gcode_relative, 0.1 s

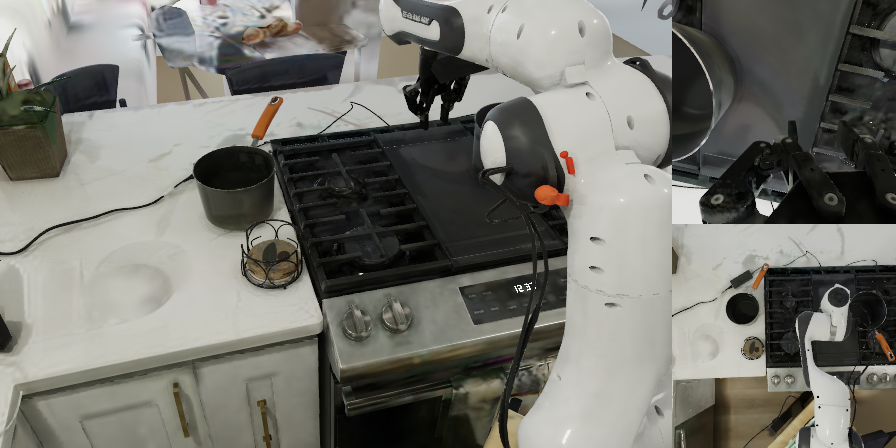R 458 -498 205, -2 -10 -100, 54 84 -9, 44. Camera 83 480 757, 41 -66 -62, -85 -53 1

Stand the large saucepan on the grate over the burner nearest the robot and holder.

G91 G1 X-15.5 Y-14.6 Z1.0 A-0.3 B0.3 C2.3 S43.8
